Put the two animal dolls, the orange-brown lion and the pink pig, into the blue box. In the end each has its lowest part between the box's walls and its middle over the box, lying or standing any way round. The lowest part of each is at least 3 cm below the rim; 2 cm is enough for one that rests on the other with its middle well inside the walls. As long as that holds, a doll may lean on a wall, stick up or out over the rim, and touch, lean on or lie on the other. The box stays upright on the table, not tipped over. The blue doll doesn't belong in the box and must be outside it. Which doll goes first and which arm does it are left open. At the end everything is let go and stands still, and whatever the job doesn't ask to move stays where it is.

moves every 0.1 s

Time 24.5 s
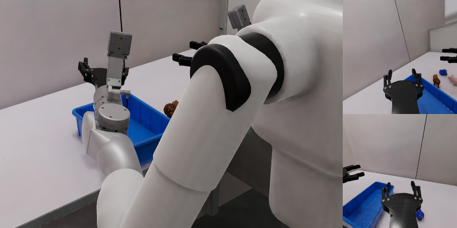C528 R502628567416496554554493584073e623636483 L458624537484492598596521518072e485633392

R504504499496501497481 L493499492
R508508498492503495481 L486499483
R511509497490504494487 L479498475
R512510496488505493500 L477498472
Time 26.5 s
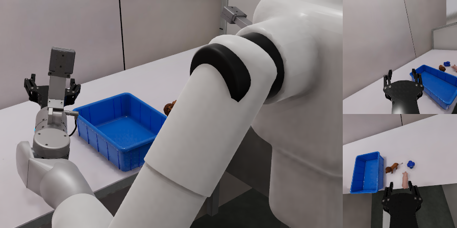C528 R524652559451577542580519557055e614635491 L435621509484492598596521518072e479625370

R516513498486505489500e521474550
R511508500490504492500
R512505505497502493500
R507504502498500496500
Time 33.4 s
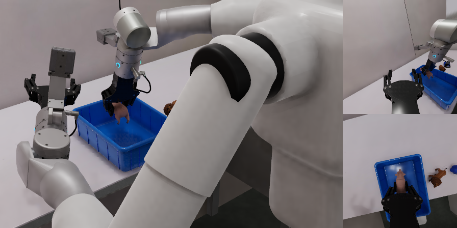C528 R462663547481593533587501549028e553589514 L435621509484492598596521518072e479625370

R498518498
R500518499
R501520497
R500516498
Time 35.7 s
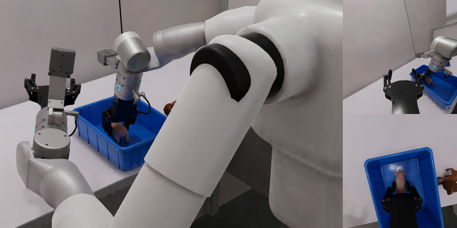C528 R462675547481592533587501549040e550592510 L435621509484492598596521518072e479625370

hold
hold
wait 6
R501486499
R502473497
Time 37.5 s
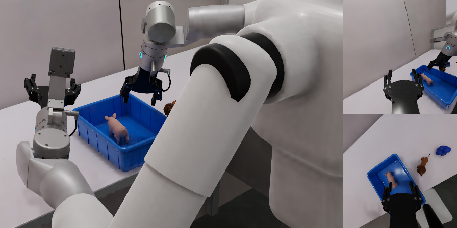C528 R478656550479590539598518512061e572595526 L435621509484492598596521518072e479625370

R530502508499516507500
R531502509499516507500
R520502505499509504500
R518503504499508503500
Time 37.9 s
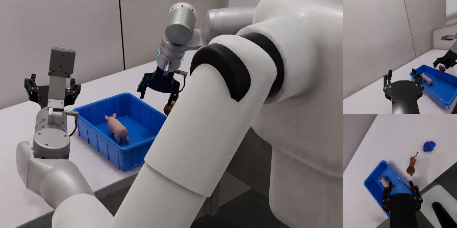C528 R487656553479588542596526493061e581596530 L435621509484492598596521518072e479625370

R518502504499510504500
R520503506499510504500
R513503502499506502500
R510502502500505502500
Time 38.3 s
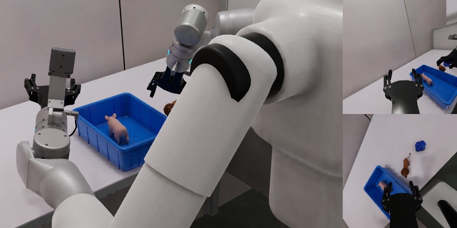C528 R493657555479587544593531482061e586597531 L435621509484492598596521518072e479625370

R510501502500505502500
R511502503499505502500
R510501503499504502500
R509501502500504502500e507496503
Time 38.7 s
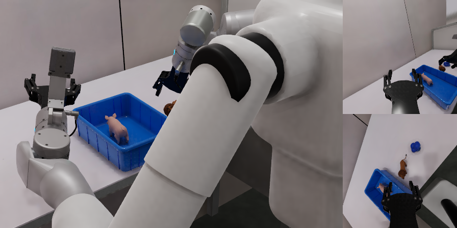C528 R496657556480587545591534475061e590597531 L435621509484492598596521518072e479625370

R508501502500504501500e506495503
R508500503500504501500
R506499502500503501500
R504500501
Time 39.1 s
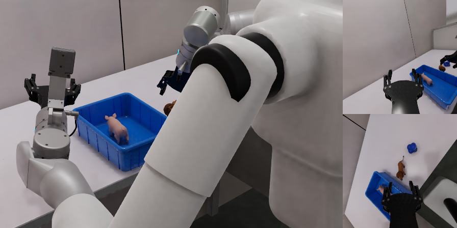C528 R498657557480587546589535472061e591596532 L435621509484492598596521518072e479625370

hold
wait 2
R499513507
R496523512
R497523511
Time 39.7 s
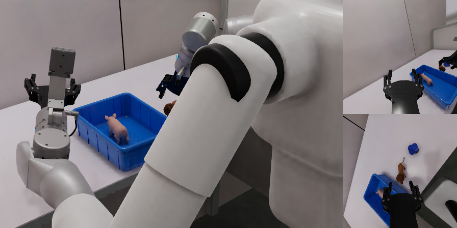C528 R497662560480586546589536471061e591598531 L435621509484492598596521518072e479625370

R497519508
R497516507
R498515506
R498512504
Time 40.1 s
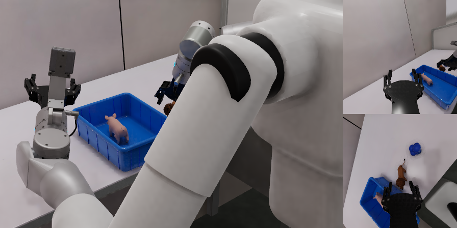C528 R496668563480587546589536471061e589600530 L435621509484492598596521518072e479625370

R498510503
R498509502e498509495
R499509502e498510494
R499509502
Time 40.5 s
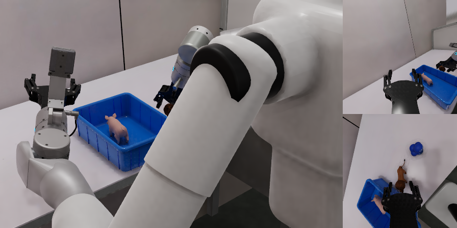C528 R496671564481587546589535471061e588603528 L435621509484492598596521518072e479625370

R498507503
R498505502
R499502500
hold
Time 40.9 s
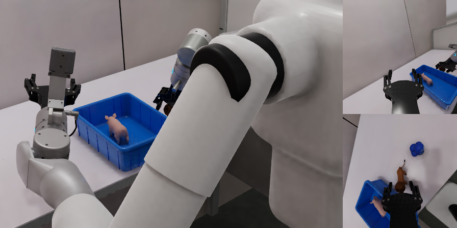C528 R496673565481587546589535471061e588604528 L435621509484492598596521518072e479625370

hold
hold
R499500500500500500460
R499500500500500500460
R500500500500500500460
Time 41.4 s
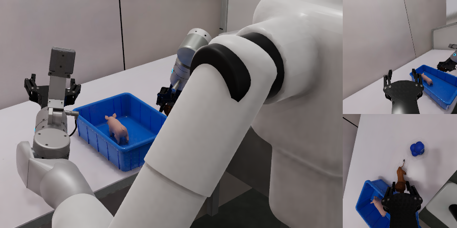C528 R495673565481587546589535471038e587604528 L435621509484492598596521518072e479625370

R500501500500500500462
R500501500500500500463
R501501500500500500464
hold
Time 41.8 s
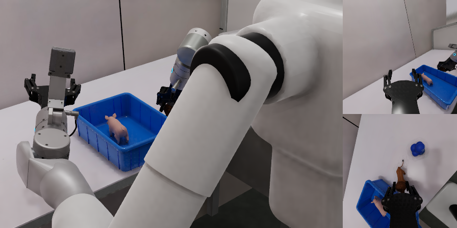C528 R495672565480586546589536471034e588603528 L435621509484492598596521518072e479625370

R501492500
R502482500499500500466
R498464498500500500467
R494451496501500501467
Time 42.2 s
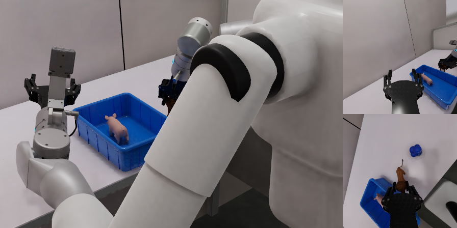C528 R496664564482587545589534471033e588600530 L435621509484492598596521518072e479625370

R487448488
R485451483
R488470488
R495486500
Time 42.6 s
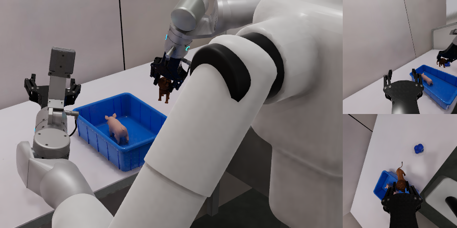C528 R491650559480587545589536471034e585591533 L435621509484492598596521518072e479625370

R501499502
hold
hold
hold
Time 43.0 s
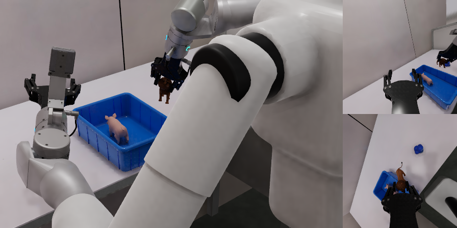C528 R492650559480587545589535471034e585591533 L435621509484492598596521518072e479625370

hold
hold
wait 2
R495499493502496499490
R490498486504492499490
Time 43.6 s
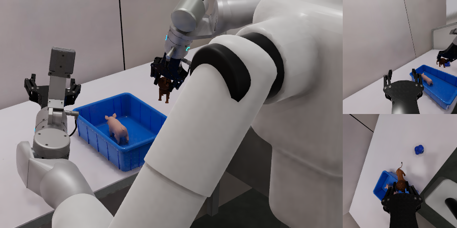C528 R491649558479586547590535475033e584590533 L435621509484492598596521518072e479625370

R483497477506487499490
R481497474507485499490
R480499472507484498490
R480501473507484498490
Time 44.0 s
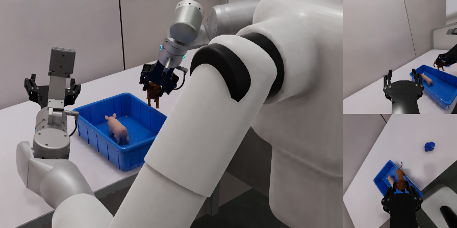C528 R484649548471582550594535497033e581590532 L435621509484492598596521518072e479625370

R481508474507484499490
R482514475507484499490
R488526480504490498490
R492531486502495499490
